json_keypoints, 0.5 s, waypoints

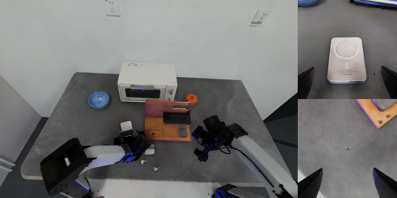R 198 -222 117, 12 13 -98, 77 -64 1, 64. L 299 143 58, 81 25 -53, 29 -96 0, 84. Camera -70 46 812, 64 -1 -77, 2 -100 3
{"right": {"points": [183.8, -237.9, 235.1, 165.8, -195.2, 116.7, 230.1, -249.1, 117.2]}, "left": {"points": [201.2, 113.6, 121.8, 313.8, 93.5, 58.4, 283.2, 193.3, 58.2]}}

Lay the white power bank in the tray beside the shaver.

{"right": {"points": [183.6, -237.8, 235.0, 165.7, -195.3, 116.6, 229.9, -249.1, 117.1]}, "left": {"points": [216.1, 120.2, 80.3, 328.8, 99.6, 16.5, 297.6, 200.7, 16.5]}}
